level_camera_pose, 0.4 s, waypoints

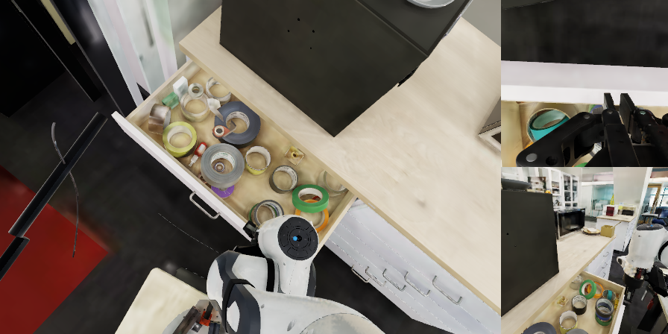R 148 825 7, 0 100 0, -79 0 62, 11. Camera 811, 14 96 25, 99 -15 0
R537706252500600500421500562011

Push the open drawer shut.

R532722245500600500423500564000
